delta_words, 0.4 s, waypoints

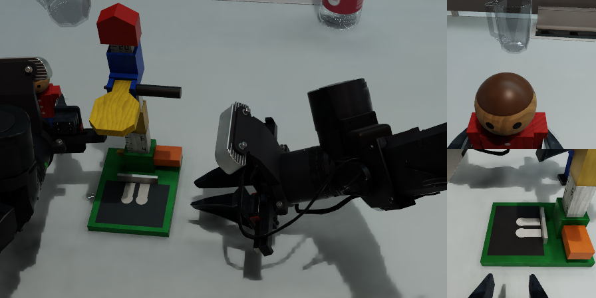R -21 579 408, -91 40 9, 10 0 100, 26. L -222 542 516, -5 25 97, 100 0 6, 47. Camera 623, 0 77 63, 100 0 0

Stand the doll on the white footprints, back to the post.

R right 0 tipaway 0 open 1 L left 3 up 43 near 2 close 44
